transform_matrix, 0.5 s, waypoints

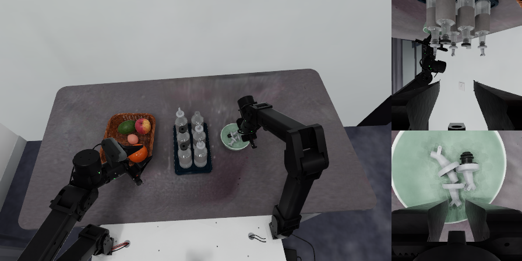R 391 -255 50, 23 -2 -97, 96 16 22, 24. L 238 131 250, 57 -74 -34, 79 61 0, 50. Camera -93 -15 920, 51 -3 -86, -9 -100 -1
right matrix: -0.151 0.962 0.230 0.391 0.987 0.159 -0.018 -0.255 -0.054 0.224 -0.973 0.050; gripper: 0.024
left matrix: -0.208 0.792 0.574 0.238 0.272 0.611 -0.744 0.131 -0.940 0.002 -0.342 0.250; gripper: 0.050

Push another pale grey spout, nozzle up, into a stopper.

right matrix: -0.152 0.962 0.226 0.394 0.987 0.160 -0.021 -0.255 -0.056 0.219 -0.974 0.035; gripper: 0.023
left matrix: -0.208 0.792 0.574 0.238 0.272 0.611 -0.744 0.131 -0.939 0.001 -0.343 0.250
